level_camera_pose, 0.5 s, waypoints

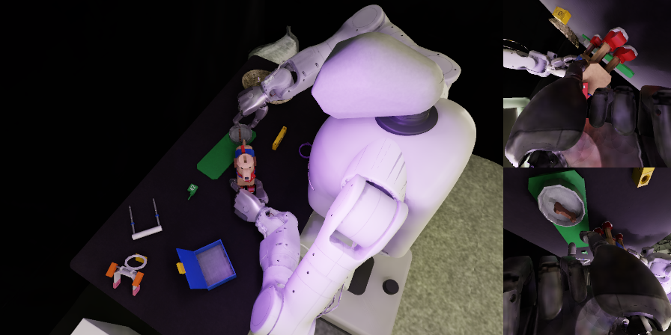R -26 945 739, -25 96 -13, 97 25 -2, 19, tips -45 -80 197, -43 -105 197, -26 -77 96, -5 -81 91, 14 -87 80. L -15 973 510, -4 49 87, -100 0 -5, 55, tips -48 64 200, -49 131 199, -22 72 103, -2 75 100, 16 82 87. Camera 1045, 0 86 51, 100 0 0
R493736435475596487597525498019t500500500i500500500m500500500r500500500l500500500 L496743377496549587400500495055t500500500i500500500m500500500r500500500l500500500

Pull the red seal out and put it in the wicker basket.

R493725423484598487599517503028t498503501i499496501 L496743377496549587400500495039
